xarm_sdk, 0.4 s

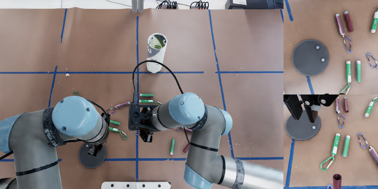R 318 -16 91, 2 40 -91, 100 -2 1, 12. L 275 106 141, 0 0 -100, 96 -28 0, 22. Camera 186 -20 795, 35 -1 -94, -2 -100 1
right.set_servo_cartesian([318.5, -15.7, 91.0, 179.6, -23.8, 88.8])
right.set_gripper_position(113)
left.set_servo_cartesian([274.7, 106.5, 141.0, 180.0, 0.1, 73.8])
left.set_gripper_position(214)

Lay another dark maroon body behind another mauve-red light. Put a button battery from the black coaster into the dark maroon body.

right.set_servo_cartesian([335.8, -40.0, 78.9, 179.8, -1.8, 96.9])
right.set_gripper_position(0)
left.set_servo_cartesian([268.0, 123.5, 107.8, 180.1, 0.0, 73.8])
left.set_gripper_position(217)
